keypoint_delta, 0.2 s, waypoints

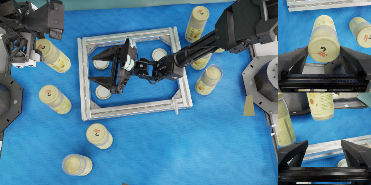R -154 708 325, -99 12 11, 11 0 99, 62. L -267 563 317, 9 99 11, 6 10 -99, 54. Camera 784, -1 95 32, 100 1 0

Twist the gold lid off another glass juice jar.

R478494502498486494498486503 L498529518491497500482507473
